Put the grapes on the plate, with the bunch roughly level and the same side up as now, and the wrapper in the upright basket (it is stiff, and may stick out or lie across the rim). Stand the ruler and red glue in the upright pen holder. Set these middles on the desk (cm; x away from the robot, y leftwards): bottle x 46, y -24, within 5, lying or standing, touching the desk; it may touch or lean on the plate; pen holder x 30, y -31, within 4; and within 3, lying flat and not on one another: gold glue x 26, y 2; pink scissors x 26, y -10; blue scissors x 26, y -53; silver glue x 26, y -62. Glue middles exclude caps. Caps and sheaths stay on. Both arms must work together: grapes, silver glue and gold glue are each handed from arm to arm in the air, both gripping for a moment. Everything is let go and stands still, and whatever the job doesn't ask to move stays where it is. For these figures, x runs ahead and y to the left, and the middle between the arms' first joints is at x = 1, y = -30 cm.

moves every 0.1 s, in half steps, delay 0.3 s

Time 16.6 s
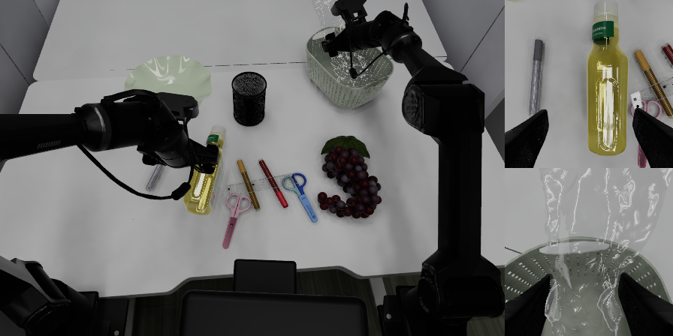C557 R559646448474564572592493539063 L472643348506594532598501481084

R502522501 L519508505
R502522501 L519508505
R500520500 L519508505501502498500
R502516501500502500520 L517504506
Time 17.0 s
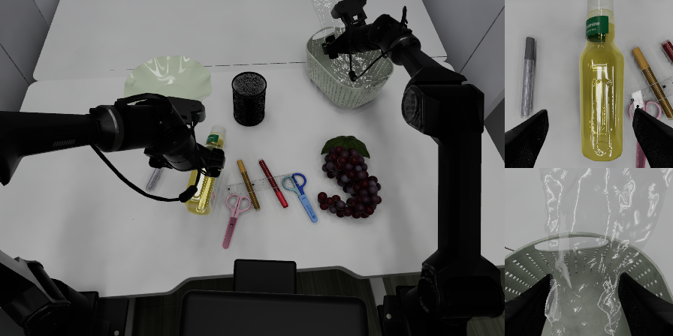C557 R560648448475564573592492538063 L474646348505595531598501481084

R500514500500502500520 L513500505
R502512501500502500516 L511496504
R502512501 L511496504
R502510501 L511496504
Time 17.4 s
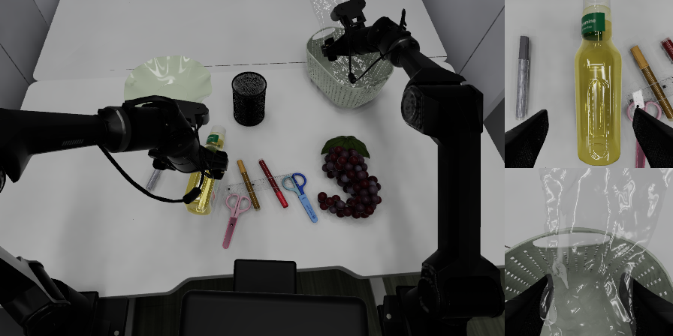C557 R560649448475564573592492538072 L475648348505595530598502480084

R502510501 L511496504
R500506500 L509498504
L506498502
hold
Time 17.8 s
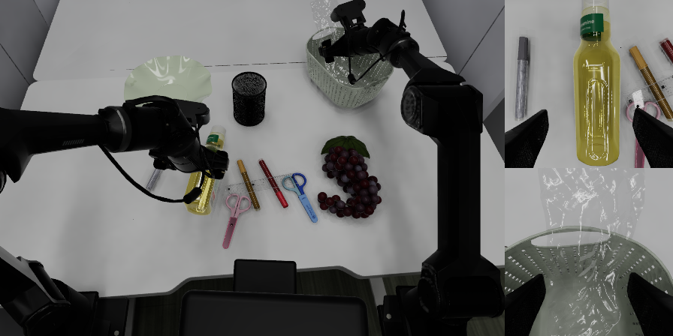C557 R560650448476564573592492538081 L475647348505595531598501480084

hold
hold
hold
hold
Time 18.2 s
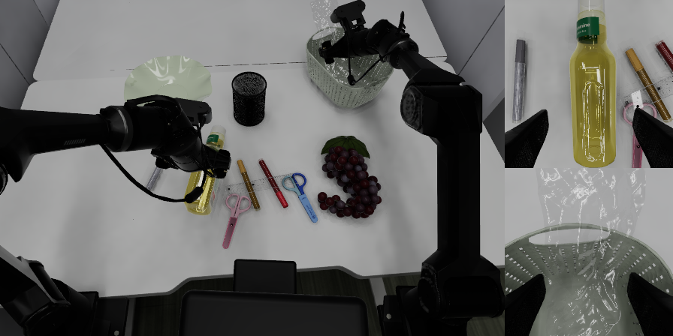C557 R560651448476564573592492537081 L476647349506595531598501479084

hold
hold
hold
hold
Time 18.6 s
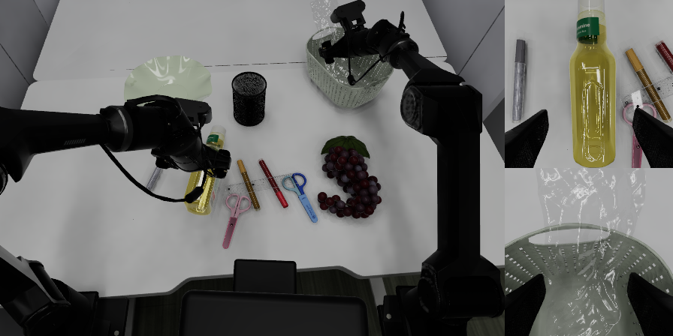C557 R560651448476564573592492537081 L476647349506595531598501480084

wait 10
R501494496 L502508501
R503488493 L504516501
R506472483 L506534507500498500500
R509452478 L509548510500496500500
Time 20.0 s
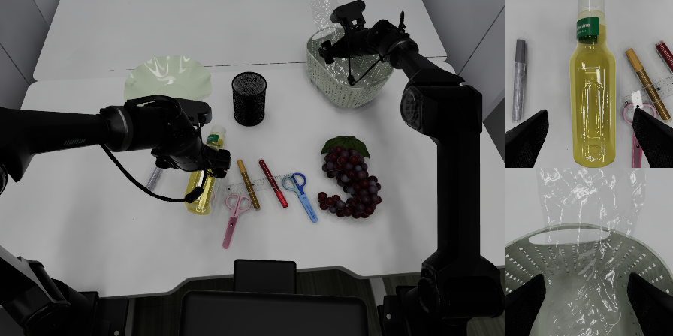C557 R560651448476564573592492537081 L476647349506595531598501480084

R513438471 L506560513
R517432466 L503564514
R515434461 L499554513
R510438457503498499500 L495542509
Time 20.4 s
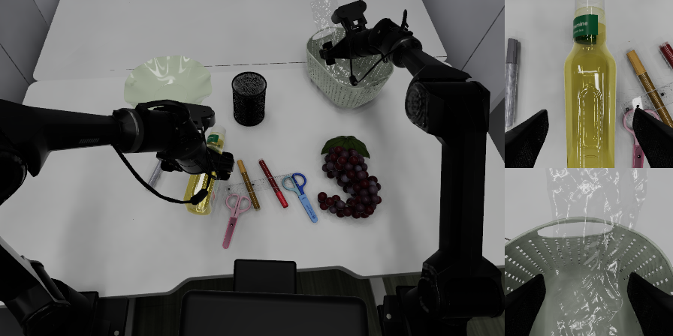C557 R560648444476566571592493538081 L478652350505595531598501481084

R490446449496494499500 L492526505
R472454440490488498500 L489516500
R470470450490490498500 L488510498
R460482442484488496489 L488506498
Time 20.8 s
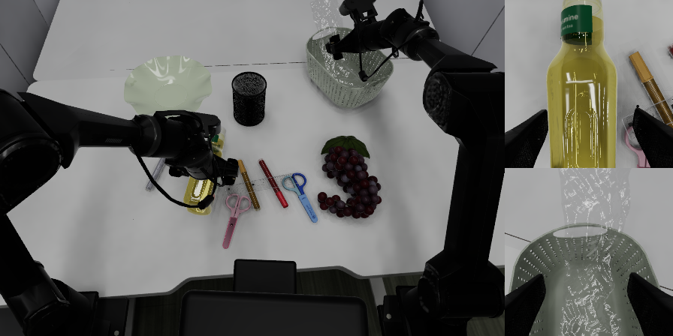C557 R562639438475565572592492538081 L480660352506595532598500481084

R450490434481486495489 L488506498
R451494432479484494493 L489506496
R453496426477484493500 L491506496499500502460
R458502420475486493500 L494504498500500500460
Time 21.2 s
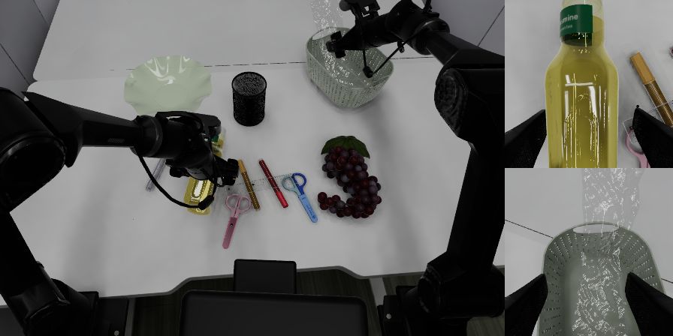C557 R558633430473569567590493543074 L480661352506595532598500481084

R468504428477488493500 L498502499500500500460
R474508424476490491500 L500500500500500500460
R478512417475490488500 L500500500500500500460
R479514415473490487500 L500500500500500500460
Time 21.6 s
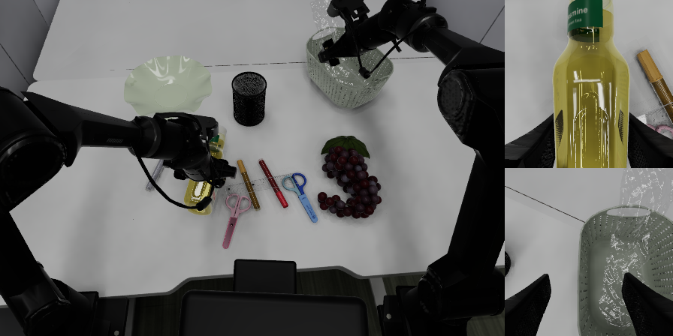C557 R551632418471577557586495551070 L478661352505595531598501481054

R485518411473492487500 L500496500500500500460
R490520408472492485500 L500492500
R493522405470494484500 L500490500
R500522404470494482500 L500478500
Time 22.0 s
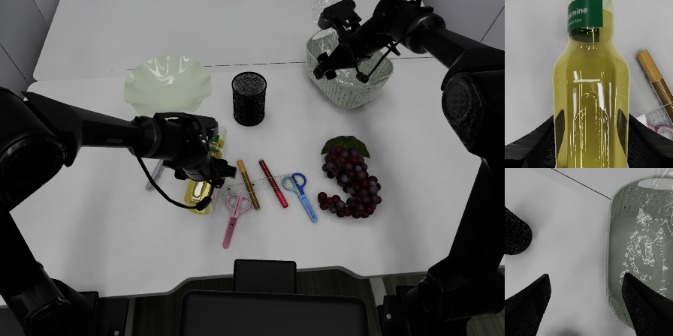C557 R548633406473585544583497556070 L478661352505595531598501481052

R505524403470494482500 L500466500
R509524403470496482500 L499456502
R507516432477498487500 L502456505
R511516431478498485500 L508446512506500496490
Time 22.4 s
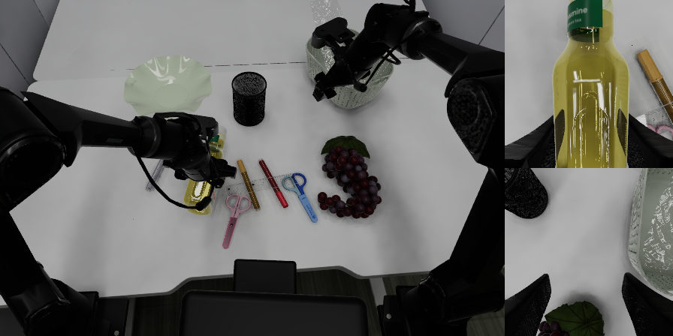C557 R547636392479593530581499559070 L478661352505595531598501481052

R516516425477498483500 L515436516507500492490
R520520415474496479500 L517430517507502492490
R516514435480498486500 L517438517507502492490
R516510442482498487500 L515448516507502492490
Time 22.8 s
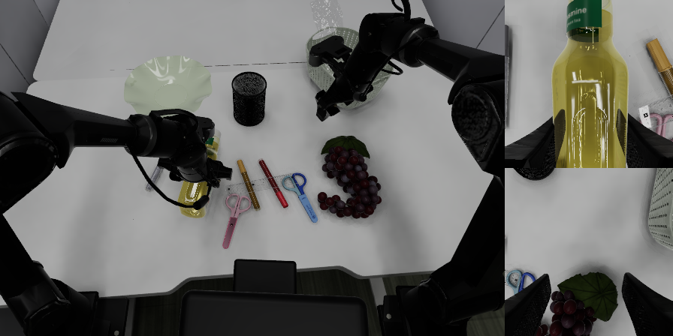C557 R548639380486597518580500560070 L476659349501596527598504482051

R516508446483500487500 L515456516507500492490
R516508448485498488500 L515458516509500493490
R516508453485498488500 L515458516509500493490
R513506460487498489500 L515458516509500493490
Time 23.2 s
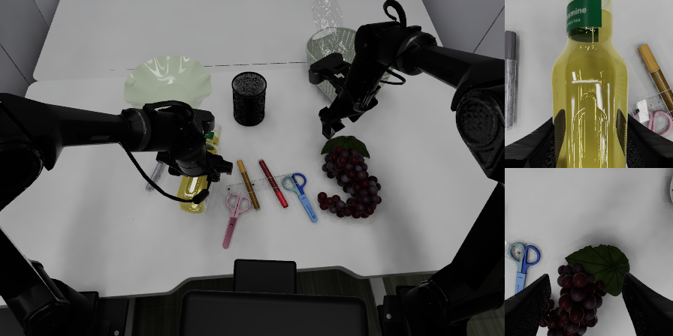C557 R551641371494599508579500561070 L476655350502596527598503482050

R511504466488500491500 L515458516509500493490
R508502473492500493500 L517460517509502493490
R509500476492500493500 L517462517509502493490
R509500476492500493500 L517462517509502493490
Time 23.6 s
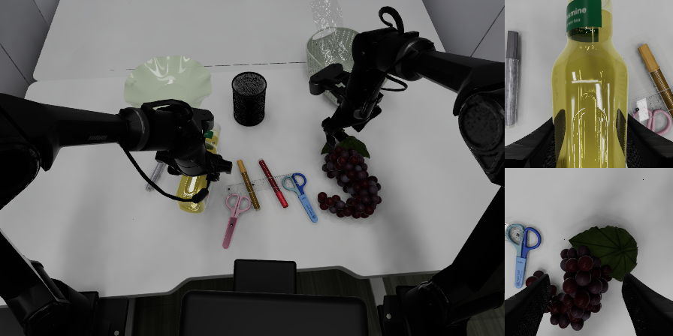C557 R552643365499600502578499562070 L476654349502596527598503482050

R510502474492500493500 L517462517507500492490
R511502472492500493500 L517462517507500492490
R509500478493500495500 L514470514507500494490
R506500483493500495500 L510482508
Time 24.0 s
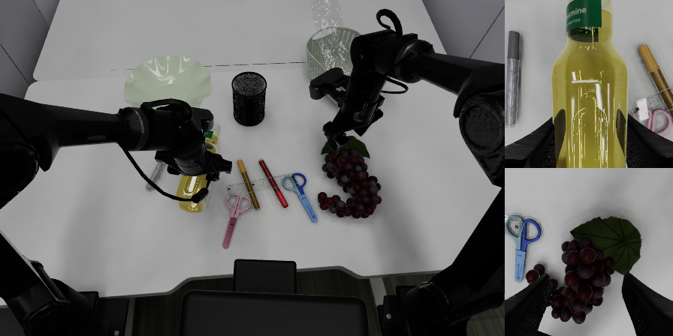C557 R553643362501600500578499562070 L476654350502596528598503482050

R505498487495500496500 L504494501
R504498489
R502498488
R502498488
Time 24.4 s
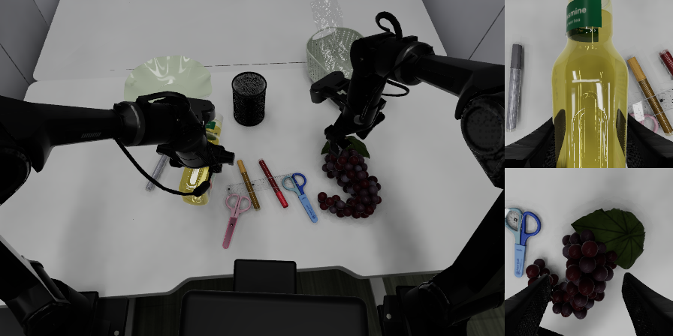C557 R554643361503600498579499562070 L478650352504595531598501482050

R504500491
R502500494
hold
hold
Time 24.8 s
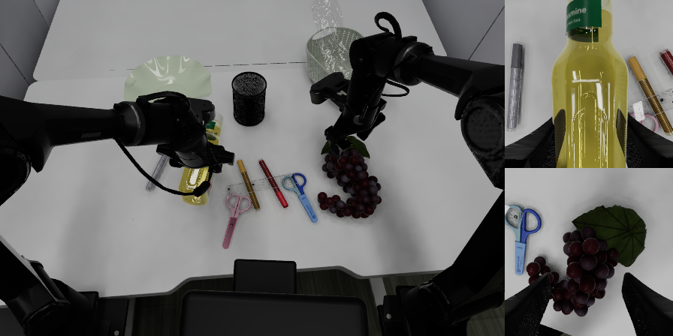C557 R554643360504600497579499562070 L478650352504595530598501482050

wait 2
R503506499 L491504501499502502490
R505512498 L480506501496504505490
R509530499 L469512514493508506490
R510544502 L459518523491510507490
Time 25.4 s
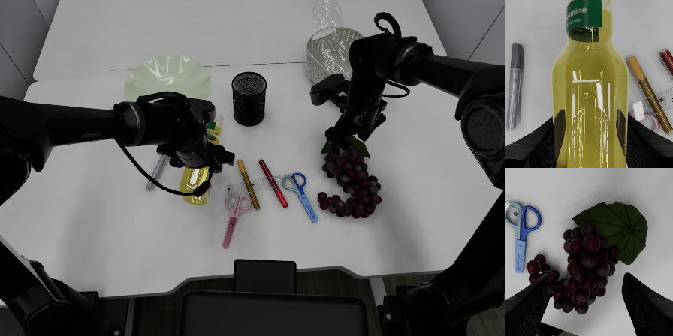C557 R555643359504600496578499562070 L478650352504595530598501482051

R507556505 L467518547492508505490
R506564507 L482518564494508504490
R506554507 L497516574497508501490
R505542508 L504512579
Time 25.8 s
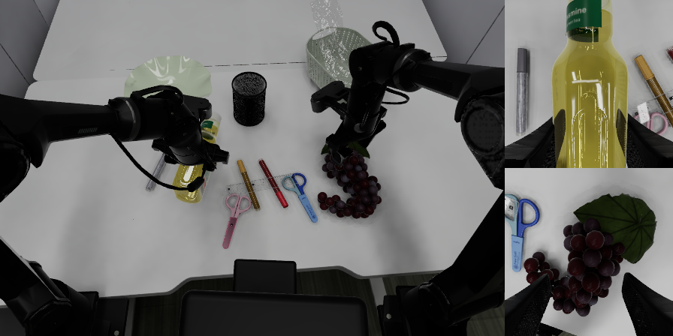C557 R555647357505600495578499562070 L474650354504596528597503477050

R503524508 L509512578501504498490
R503516508 L509512576503502497490
R504514506 L508514574503502497490
R505512504 L509514572503502497490
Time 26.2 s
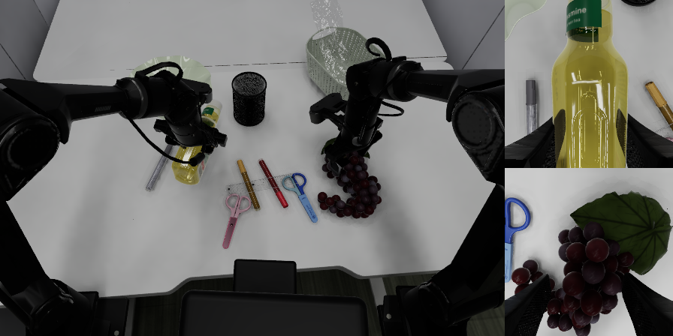C557 R556654357505600496578499562070 L474652366505596527596503474050

R505512504499502502460 L506522558
R503510503499502502460 L502530546503500497490
R501506498497500501460 L499538525
R499506497498500499460 L498542516
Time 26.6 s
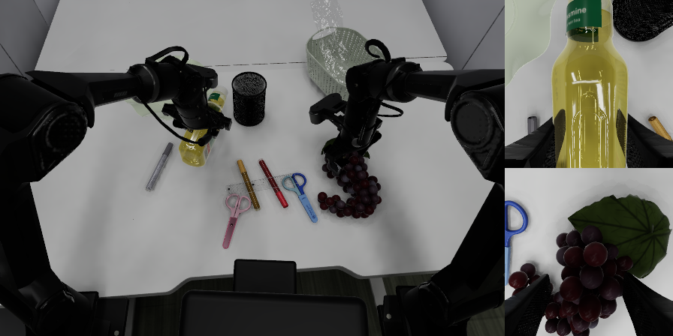C557 R556654358505600497578498562063 L476654379507595529596502472050

R500496496498500499460 L500534511
R499486497498500499460 L499524508
R499466497 L496516505
R499450497 L495512502
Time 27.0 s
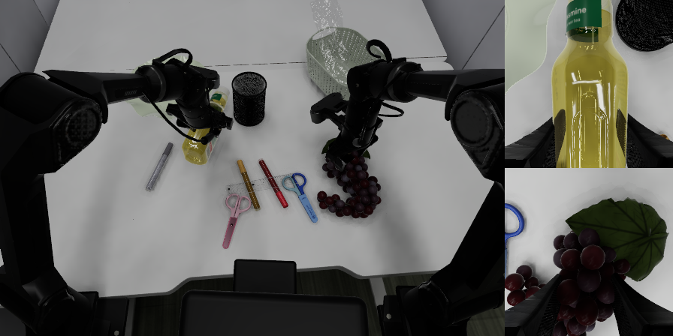C557 R556655358504600498578498562045 L477659382507595529596502471050

R499448497 L493512502
R497444503 L493512502500498500531
R496444509 L495510502500498500531
R495446509506500502490 L496506500500498500525
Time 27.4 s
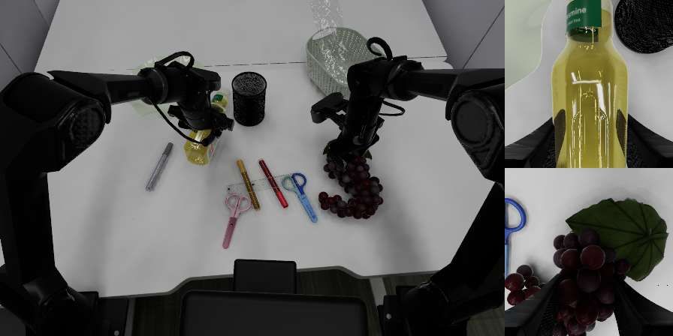C557 R557653357505600495578499562045 L477660383508595530596501471050

R495450509506500502490 L495510496497500501506
R495454507506500502490 L495512492495500502500
R495458509506498502490 L495512492495500502500
R495458509506498502490 L495510492
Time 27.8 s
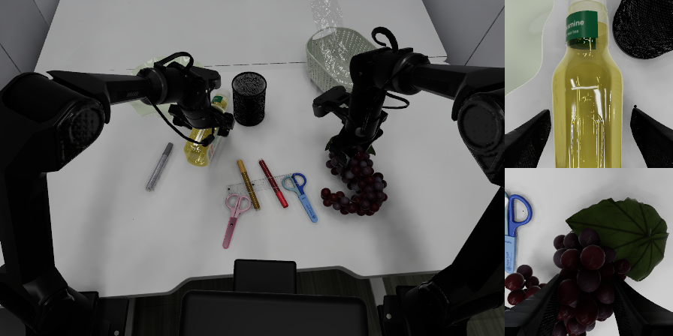C557 R557648357506600494579499562045 L478660384510594532596500471080

R495458509507498503490 L495510492
R495460507507498503490 L497510492
R495464507507500503490 L497508492
R495470507506500502490 L498508493
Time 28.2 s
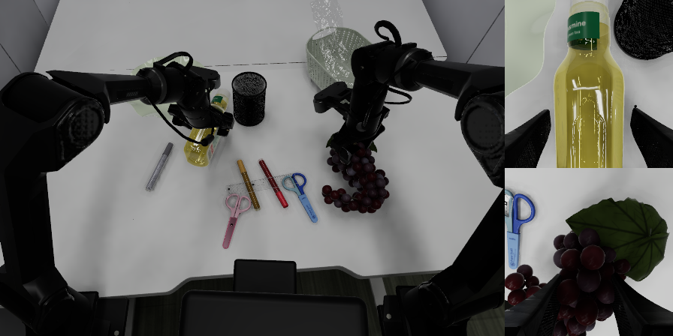C557 R557646357506600494579499562045 L478660384509594532596500471080

R495472509506500502490 L498506495
R495472509506500502490 L499506497
R495474509506500502490
R495478507
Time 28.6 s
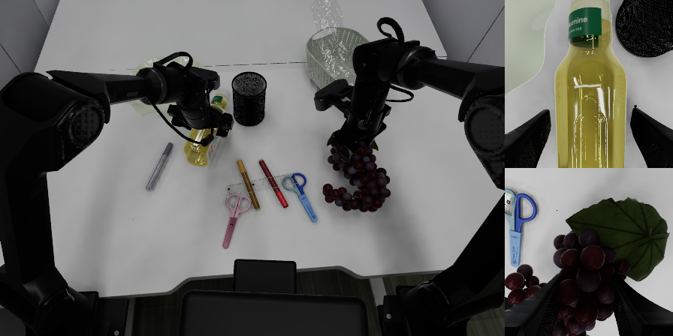C557 R557644357506600494578499562045 L477660383509595531596501471080

R497486503
R497494501
hold
hold
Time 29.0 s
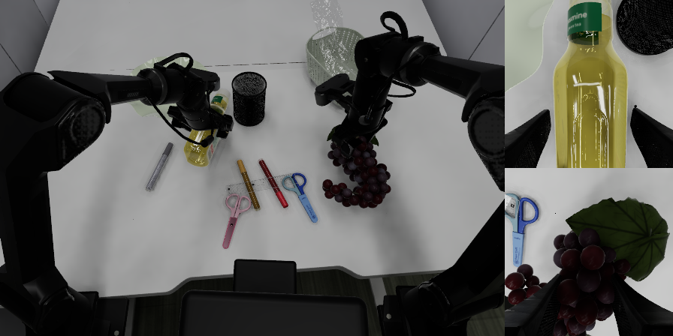C557 R557641358505600496579498562045 L477661383509595531596501471080

hold
L500492500
L500484500
R495500502501504503490 L500460500
R490498505503506503490 L501436503
R474496512503516508490 L506414502505502498500
R461496519506526511490 L508404501509506499500
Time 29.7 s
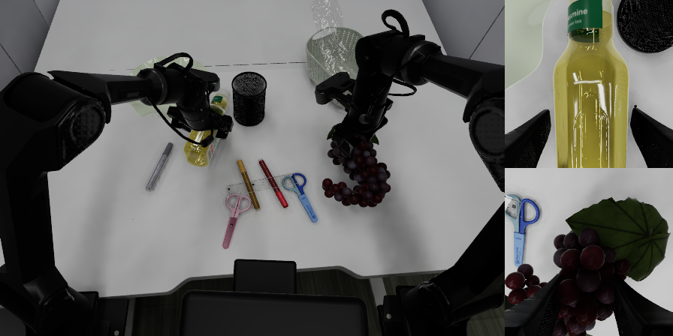C557 R556641358505600496579498562045 L477661382508595529596501471080

R446494524508534514490 L514410490513516501500
R437496525506538517490 L520414480517524500500
R430496527504542519490 L527420468523534502500
R427496530505546521490 L528426455526540506500
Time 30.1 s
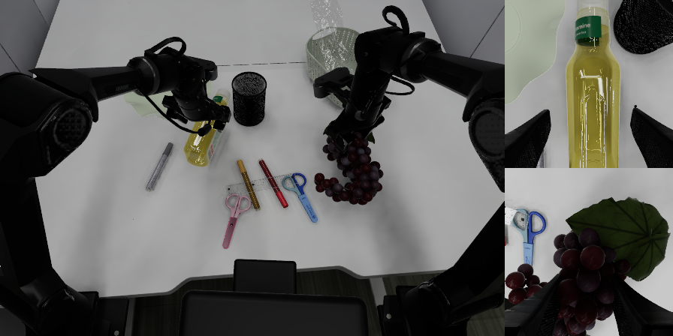C557 R553639359501600498584500554045 L476651382507595530595502470080

R427494528503546520490 L529432453528544506500
R428494526503544520490 L528434455528544504500
R429492524500542522490 L525438456528542504500
R429490524500542522490 L523440455529542503500
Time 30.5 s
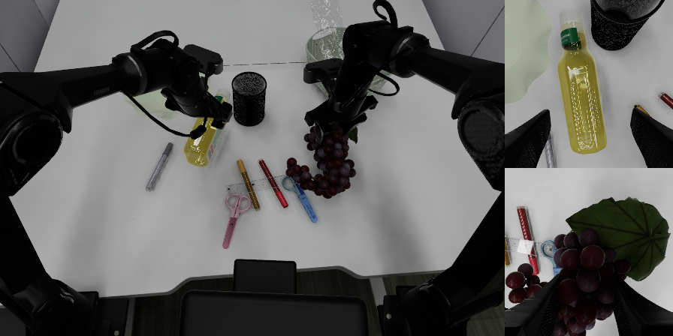C557 R542638363492600501594508533045 L479639376512592536589506455080

R429488524498542523490 L522442455529542503500
R428488522496542522490 L520444454529542503500
R426486521495544524490 L519446450531542503500
R424486520493544525460 L519446445531544503500
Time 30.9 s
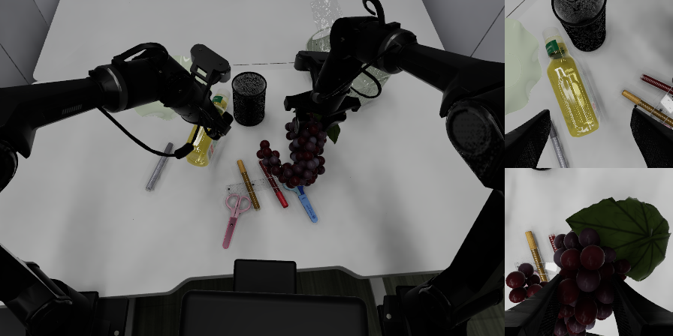C557 R531636366482598504598518511044 L481631367518588544576515437080

R422484519493544525461 L516450448531540503500
R425482518493542525461 L513456454529538503500
R430482516491540524461 L512464468523528500500
R437482514491536522490 L512472479516520498500
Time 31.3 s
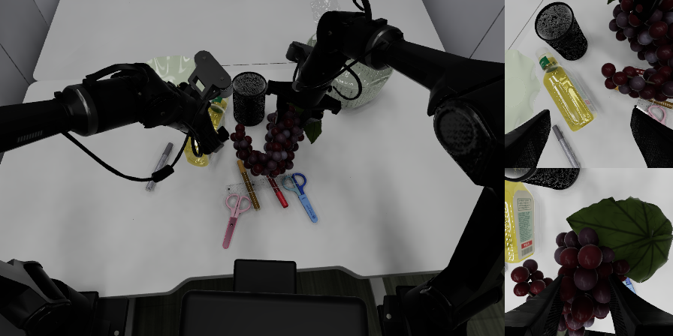C557 R520633368472596506595528487040 L483624358527582550559527424080

R447486514493528519490 L511478487511514498500
R456490513494524515490 L511482494510508497500
R463492512495520513490 L510484497508506497500
R468492511496518511490 L509484499506504496500
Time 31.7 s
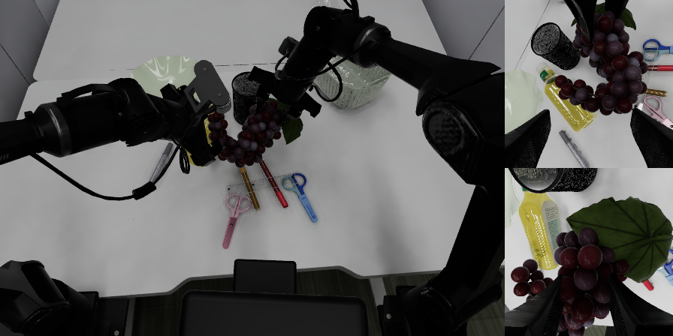C557 R510630369463593507587537466040 L483621353533578553547535419080

R472492511498514510490 L509484499504502495500
R472494511498514510490 L508486501504502495500
R477496510499512508490 L508488501504502495500
R477496510499512508490 L506490500
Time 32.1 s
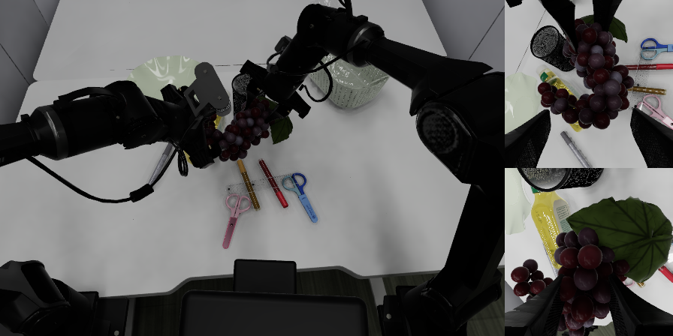C557 R505628370459591507581540457040 L483620353533578553545536419080

R477494510499512508490 L504494500
R480496512500508506490
R485498511502506505490
R489500511503504503490
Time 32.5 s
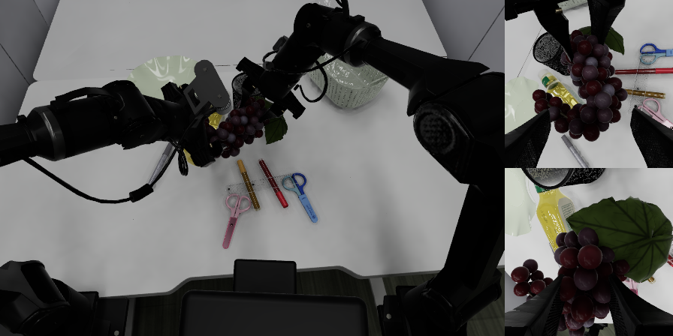C557 R502628370457590507577541451040 L484619353535576554545537419080

R490500509
R490500509
R492500510
R493500508
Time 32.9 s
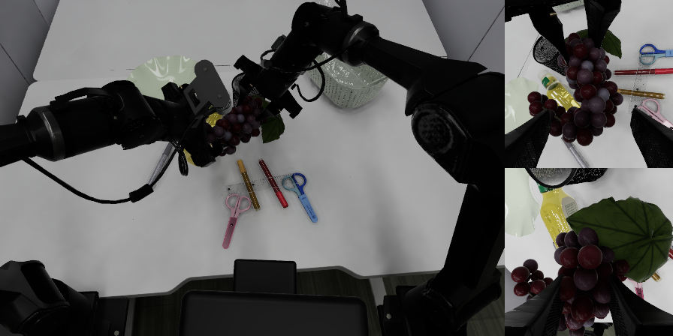C557 R501627370456590508576541450040 L484619353536576554545537419080

R496500505
hold
hold
hold
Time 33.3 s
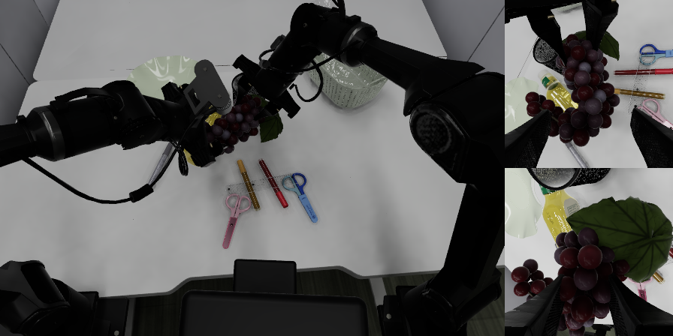C557 R500627371456589509575542449040 L484619353535576554546537419080

hold
L505506504
L507512509499500497500
L516526519497500497500
L522542528495498496500
L523550530495498496500
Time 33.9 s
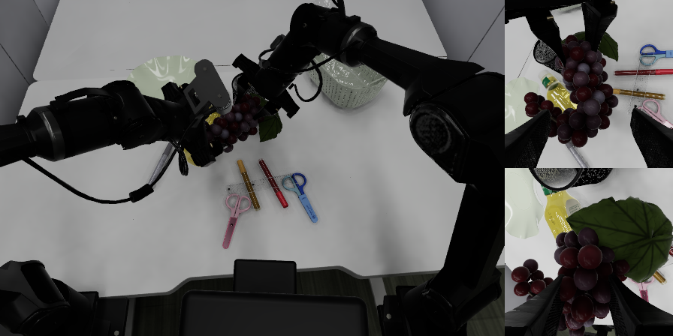C557 R500627371455589509575543449040 L485619353536576555546537419080

L520544531495498496500
L514534525
L511528521
L509522521
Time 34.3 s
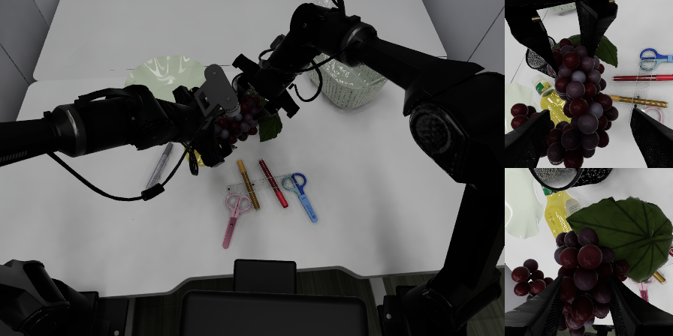C557 R500627371455589509575543449040 L488624356538576553545535418080

L509518521
L507516520
L505514519
L505514519
